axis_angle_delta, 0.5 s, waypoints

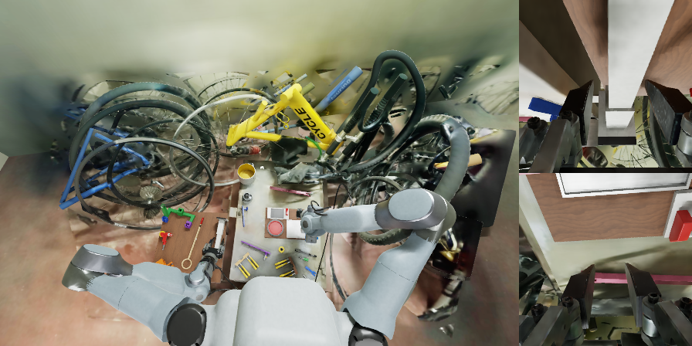R 453 -148 81, 47 -1 -88, 2 100 0, 28. L 311 256 15, 74 -8 -67, 11 99 0, 43. Camera 79 34 1187, 46 3 -89, 5 -100 -1

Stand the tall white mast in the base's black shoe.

right position: 0.0 0.0 0.0; gripper: 2.7
left position: 0.3 0.1 -0.3; rotation: 0.15 0.64 0.76 0.6; gripper: 0.0
